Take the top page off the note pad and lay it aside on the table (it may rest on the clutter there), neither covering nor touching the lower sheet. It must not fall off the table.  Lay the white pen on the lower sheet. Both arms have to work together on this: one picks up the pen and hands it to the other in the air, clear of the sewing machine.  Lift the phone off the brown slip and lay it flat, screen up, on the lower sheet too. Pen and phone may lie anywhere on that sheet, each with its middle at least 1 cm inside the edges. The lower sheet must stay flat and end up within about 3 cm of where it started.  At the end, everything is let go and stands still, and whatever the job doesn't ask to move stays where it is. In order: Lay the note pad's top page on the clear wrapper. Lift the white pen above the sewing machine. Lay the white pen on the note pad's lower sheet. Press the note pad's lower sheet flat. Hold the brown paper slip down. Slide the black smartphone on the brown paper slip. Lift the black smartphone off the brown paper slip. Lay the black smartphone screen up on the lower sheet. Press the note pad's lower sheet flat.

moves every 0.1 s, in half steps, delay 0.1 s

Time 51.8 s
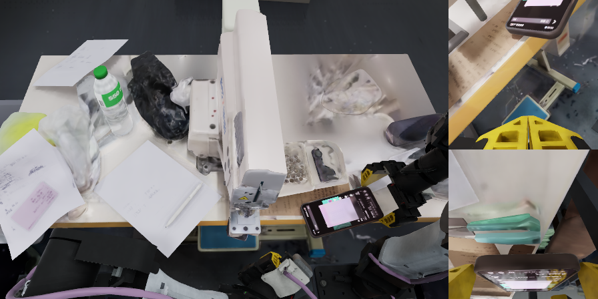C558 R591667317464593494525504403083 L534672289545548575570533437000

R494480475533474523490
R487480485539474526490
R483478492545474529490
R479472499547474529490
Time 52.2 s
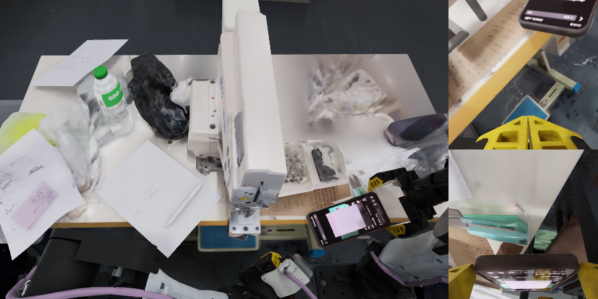C558 R592666314458591505530519407083 L534672289545548575570533437000

R476466508550476528490
R472452512550478526490
R468442514550482526490
R465428516549486524490
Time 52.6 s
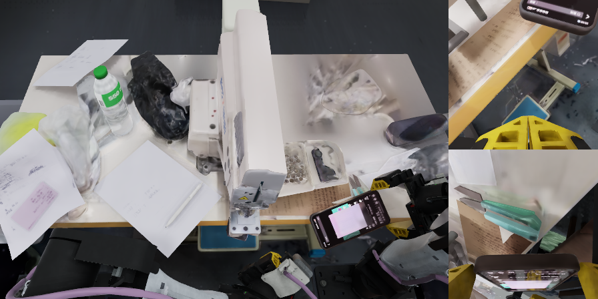C558 R592664315449583522537544418083 L534672289545548575570533437000

R464416521546490524490
R462402525544494523490
R465390531544498520490
R468380536544504517490
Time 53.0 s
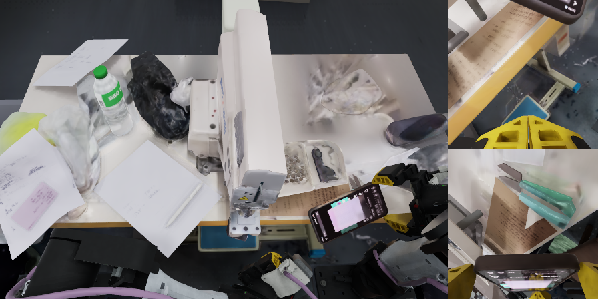C558 R589655318444575535537561430083 L534672289545548575570533437000

R468376536541506517490
R471396528532506519490
R471396528529508519490
R470392529527508518490
